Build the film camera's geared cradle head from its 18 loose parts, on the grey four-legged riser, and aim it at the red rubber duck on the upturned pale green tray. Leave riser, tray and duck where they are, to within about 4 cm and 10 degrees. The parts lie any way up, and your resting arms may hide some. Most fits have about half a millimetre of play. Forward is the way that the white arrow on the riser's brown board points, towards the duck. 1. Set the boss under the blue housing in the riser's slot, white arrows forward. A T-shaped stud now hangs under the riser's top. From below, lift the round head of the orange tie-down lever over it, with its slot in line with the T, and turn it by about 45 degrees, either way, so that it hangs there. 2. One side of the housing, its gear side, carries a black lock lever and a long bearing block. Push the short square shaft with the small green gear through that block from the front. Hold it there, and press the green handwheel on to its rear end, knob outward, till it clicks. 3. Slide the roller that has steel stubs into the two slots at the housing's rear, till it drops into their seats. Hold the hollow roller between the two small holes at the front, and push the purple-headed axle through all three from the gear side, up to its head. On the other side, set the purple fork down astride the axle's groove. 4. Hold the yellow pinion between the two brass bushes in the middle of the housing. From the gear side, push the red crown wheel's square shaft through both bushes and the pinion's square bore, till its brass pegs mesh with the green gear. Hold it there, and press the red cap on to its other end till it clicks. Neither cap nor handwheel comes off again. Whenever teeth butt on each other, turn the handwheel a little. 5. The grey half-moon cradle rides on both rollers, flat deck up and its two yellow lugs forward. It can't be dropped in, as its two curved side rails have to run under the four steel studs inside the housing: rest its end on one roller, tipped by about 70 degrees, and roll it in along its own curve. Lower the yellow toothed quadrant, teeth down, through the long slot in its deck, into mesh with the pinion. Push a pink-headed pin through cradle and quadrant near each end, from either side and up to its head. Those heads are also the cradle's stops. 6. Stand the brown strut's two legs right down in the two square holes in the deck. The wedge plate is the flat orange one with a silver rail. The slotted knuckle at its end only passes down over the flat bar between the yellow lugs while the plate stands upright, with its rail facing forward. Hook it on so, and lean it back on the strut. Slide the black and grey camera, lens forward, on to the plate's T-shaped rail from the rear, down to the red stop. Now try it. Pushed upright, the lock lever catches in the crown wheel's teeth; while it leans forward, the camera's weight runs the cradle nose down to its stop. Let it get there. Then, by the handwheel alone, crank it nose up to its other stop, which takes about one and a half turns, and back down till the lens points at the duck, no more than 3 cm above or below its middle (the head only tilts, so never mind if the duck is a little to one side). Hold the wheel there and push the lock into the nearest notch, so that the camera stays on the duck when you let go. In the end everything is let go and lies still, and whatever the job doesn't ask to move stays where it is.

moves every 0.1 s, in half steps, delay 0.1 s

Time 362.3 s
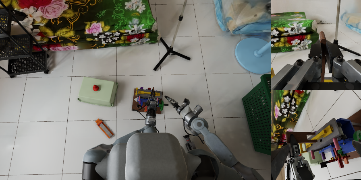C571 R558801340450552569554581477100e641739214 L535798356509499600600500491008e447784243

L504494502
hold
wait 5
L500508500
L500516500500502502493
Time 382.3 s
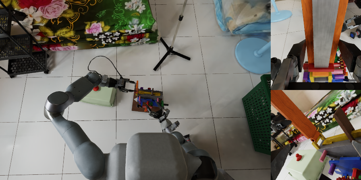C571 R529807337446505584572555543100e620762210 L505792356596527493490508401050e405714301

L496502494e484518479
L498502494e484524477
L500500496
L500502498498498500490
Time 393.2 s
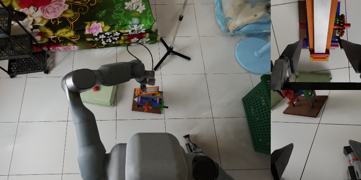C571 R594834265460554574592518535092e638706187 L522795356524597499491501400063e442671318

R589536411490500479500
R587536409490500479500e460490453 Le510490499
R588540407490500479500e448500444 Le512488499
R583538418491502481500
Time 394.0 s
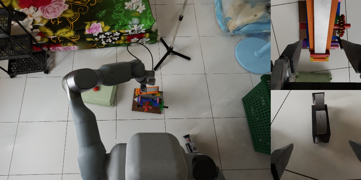C571 R621848236474571566593501536092e627706174 L522795356524597499491501400063e443670318

R505504512
hold
hold
hold
R492520521500502500474
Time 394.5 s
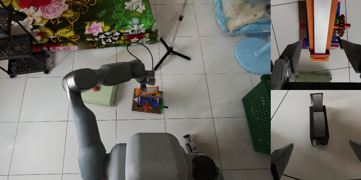C571 R622849238475570567594500535092e624709172 L522795356524597499491501400063e443670318

R485538543500500500474
R482532545502500500481
R485534543502500500495e480548496
R483540543e476556496
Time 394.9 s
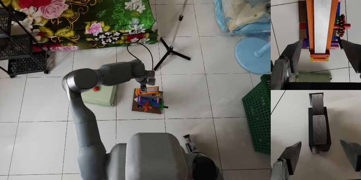C571 R619856245475570567594500535067e624715173 L522795356524597499491501400063e443670318

R491526537
R494522532
R488526525
R488522525
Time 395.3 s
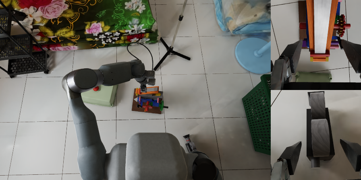C571 R617862252475570567594500535066e621723173 L522795356524597499491501400063e443670318

R492520521
R493518515e484526499
R493514513e484522497
R497510512
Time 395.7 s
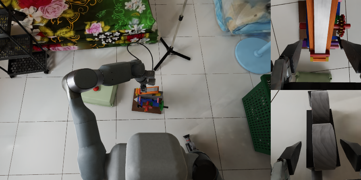C571 R615865255475570567594500535066e620728174 L522795356524597499491501400063e443670318

R499510512
R495510508
R494510506
R496510506
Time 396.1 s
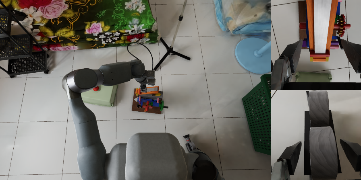C571 R615867258475570567594500535066e619731175 L522795356524597499491501400063e443670318

R496508506
R496504504498500500467
R496502500498500502467
R496500502500498502477e490504495
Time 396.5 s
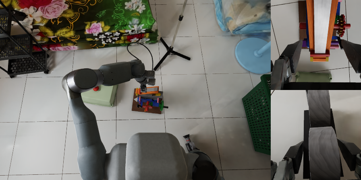C571 R615869258475570566594501535053e618732175 L522795356524597499491501400063e443670318

R498500502502498500487e490504495
R500500502502500500487
R500500502500502500487
hold
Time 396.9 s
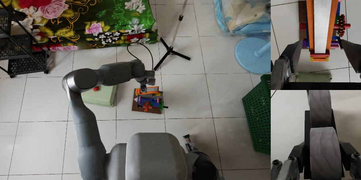C571 R615869258474570566593501536048e617732175 L522795356524597499491501400063e443670318

hold
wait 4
R500482500 L504500494509496493500
R500464500 L509500489519492483500
R487440533507496513490 L517498465530490472538
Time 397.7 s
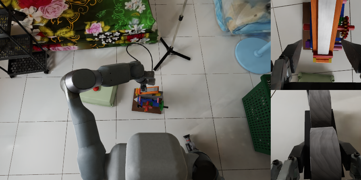C571 R615867258475571566594501534048e618731175 L522795357527596505494507400063e439671317

R477426568514492525490 L526498454539488465538
R467414592521484536490 L529502434539486461527e420546476
R461414593525480544490 L529504432541486459509e439566485
R463414593525472544490 L523508432543486461500
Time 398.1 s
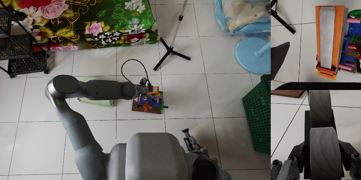C571 R608852271456556570589518541048e624729179 L527793354548578540511540409100e423679312

R461418587523466540490 L523510432543484459500
R461416589523460534490e522564574 L527512432543484457500
R459416587524456532490e517568586 L523516436544482455500
R463414593524454524490 L525520438546480455500
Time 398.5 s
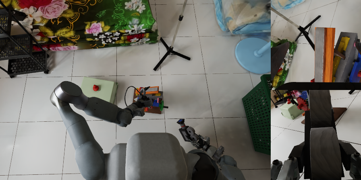C571 R598835287425528560566535566048e631739193 L533790345560538570538563433101e421704312

R463416593523450516490 L522522446547480458500
R459416587521448508490 L520522453543482463500e549686440
R459416585522448500490e546500630 L515520465539484469500e516676399
R458418581521448490490e560462637 L505518482526486476500
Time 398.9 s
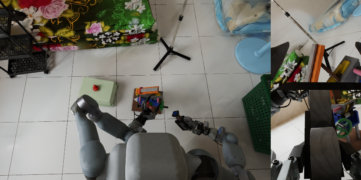C571 R589818304406512532534529589048e637747215 L539790334556491582565566462101e431740306

R456422577517446483490 L498518494517486485500
R450418574516448473490 L500506498509492493500e490552443
R450414578519450465490 L496508500e479530456
R445406586521458460490 L494504504
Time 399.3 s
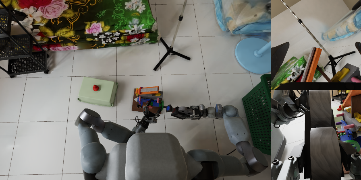C571 R580804319403526498502517598048e646738241 L540792332550477584574562474101e431758292

R445406586520462451490 L496502502
R441404586518472443490e503452594 Le480514468
R437404585519480439490e492454602 Le475520458
R438410579519492435490 L492506503
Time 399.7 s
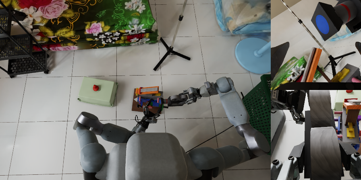C571 R570788336424562482486512598048e646730261 L540792332550477584574562474101e428760288

R432414579517502435490 L496502502
R435428563514510445490 Le483514467
R448446550514514453490 Le479518456
R468472528508510471490 L492506503
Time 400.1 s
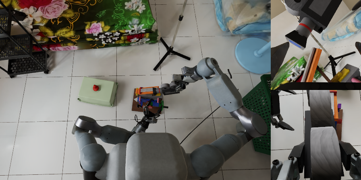C571 R558774351458590492497507600048e642719282 L541792332550477584574562474101e426763283

R479482512505504484490 L496502504
R493496513503510484490e492290525 Le486510471
R501498516506514478490e462262527 Le485514463
R501518514506516476490e446304530 L492506501
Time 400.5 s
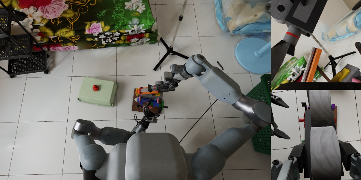C571 R550772353466594496501505600048e638696291 L541792332549477584574562474101e424765278

R503536508506516478490e438352529 L494502502
R512534503503506484490 L496502500
R502526498 Le490508473
R496510502 Le490508473
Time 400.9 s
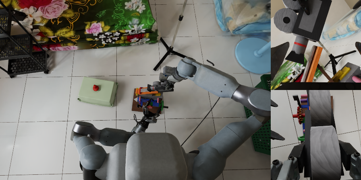C571 R549778354477597500510502600048e629672296 L540792332549477584574562474101e423766276

Re494486500 L494504502
Re494484498
R502496506
R500496504
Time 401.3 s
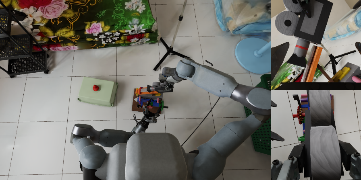C571 R549779354477597500509502600048e628671297 L540793332549477584574562474101e423767273

R498494504
R498494504
R498496504
R498496504
R498496504
R498496504
R498496504
R500496504
R500496502
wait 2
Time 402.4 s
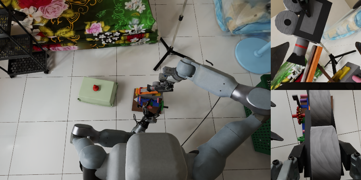C571 R549779354477597500509502600048e628670297 L540793332549477584574562474101e422767273

hold
R496500500
R494502500502500500490
R492502499
R492504495e478464504
R494506498e471456506
R500506500
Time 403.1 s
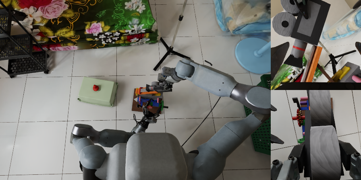C571 R547779354476597501510501600048e626667298 L540793332549477584574562474101e422767273

R496508500
R492506499e475472506
R492506499e467464507
R498504504
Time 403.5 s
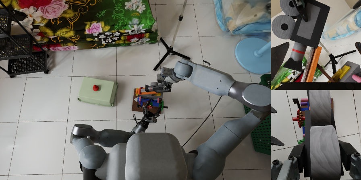C571 R545780354476597501509501600048e621663299 L540793332549477584574562474101e422767273

R502504504
Re492488499
Re492490499
hold
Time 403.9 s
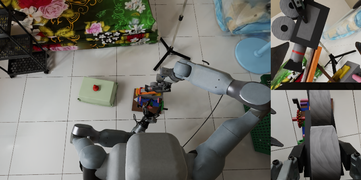C571 R545780354476597501509501600048e619660299 L540793332549477584574562474101e422767273

hold
hold
hold
hold
